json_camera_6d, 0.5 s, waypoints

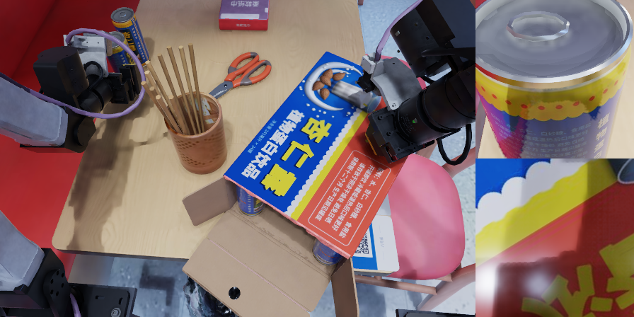R 215 -27 503, -10 22 97, 91 -37 17, 0. L -253 -187 696, 10 -63 77, 100 5 -8, 66. Camera 581, -5 -51 -86
{"right": {"position": [0.215, -0.027, 0.503], "rotation": [-0.401, -0.902, 0.161, 0.911, -0.374, 0.175], "gripper": 0.000}, "left": {"position": [-0.253, -0.187, 0.696], "rotation": [-0.012, -0.776, -0.630, 0.995, 0.053, -0.084], "gripper": 0.066}}

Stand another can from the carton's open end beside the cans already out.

{"right": {"position": [0.215, -0.027, 0.503], "rotation": [-0.401, -0.902, 0.161, 0.911, -0.374, 0.175], "gripper": 0.000}, "left": {"position": [-0.262, -0.124, 0.634], "rotation": [0.010, -0.860, -0.510, 0.999, 0.033, -0.035], "gripper": 0.061}}
